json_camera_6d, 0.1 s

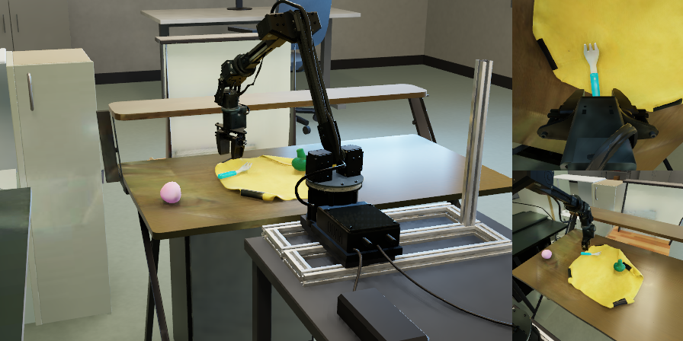R -56 -41 1490, 0 95 32, 65 24 -72, 39. Camera 489, 0 -95 -31
{"arm": {"position": [-0.056, -0.041, 1.490], "rotation": [0.758, -0.208, 0.618, 0.652, 0.239, -0.719], "gripper": 0.039}}

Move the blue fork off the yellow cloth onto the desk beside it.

{"arm": {"position": [-0.057, -0.025, 1.498], "rotation": [0.757, -0.209, 0.619, 0.653, 0.235, -0.720], "gripper": 0.038}}
